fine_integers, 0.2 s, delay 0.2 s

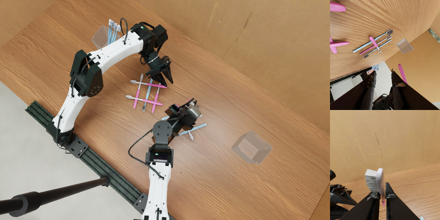R 402 -98 250, 99 -2 -10, -5 -97 -24, 5. L 444 42 140, -15 -82 -55, 68 -49 54, 30. Camera 170 -147 946, 21 15 -97, 62 -79 1
40212,-9779,25026,-22036,2995,-20002,468,44441,4152,14015,20911,7379,-5987,2970

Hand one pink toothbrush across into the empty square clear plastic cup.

40931,-14774,25428,-23437,2357,-18605,0,43996,5912,13535,22485,5960,-4547,2972
